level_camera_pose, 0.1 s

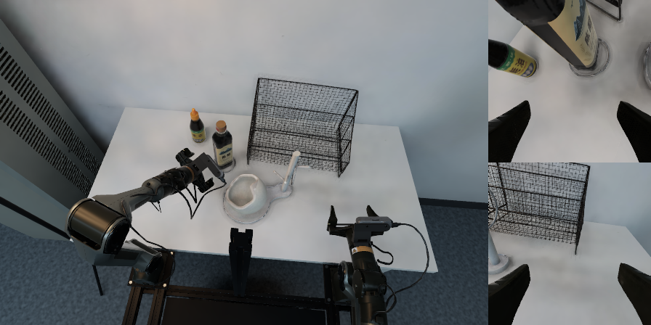R 334 790 306, 8 30 95, 99 -13 -4, 100. L -137 840 478, 19 76 62, 60 41 -69, 99. Camera 939, 1 86 51, 100 -2 0
R583698326508530595599487496100 L466710369519576562560541431099

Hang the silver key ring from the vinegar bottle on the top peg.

R583697326 L470716374540570560563527427100
